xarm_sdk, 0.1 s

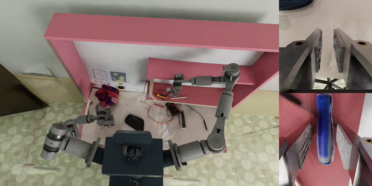R 494 -277 238, 43 -9 -90, 90 -9 43, 31. L 243 216 82, 0 0 -100, 9 -100 0, 14. Camera -163 -26 1438, 47 1 -89, 3 -100 0
right.set_servo_cartesian([494.3, -276.6, 238.1, 154.4, 2.4, 83.0])
right.set_gripper_position(322)
left.set_servo_cartesian([242.9, 216.3, 81.7, -180.0, -0.3, 5.2])
left.set_gripper_position(147)

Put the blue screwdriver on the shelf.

right.set_servo_cartesian([489.6, -275.7, 254.4, 154.5, 2.4, 83.0])
right.set_gripper_position(378)
left.set_servo_cartesian([291.9, 219.2, 74.6, -180.0, -0.2, 11.7])
left.set_gripper_position(170)
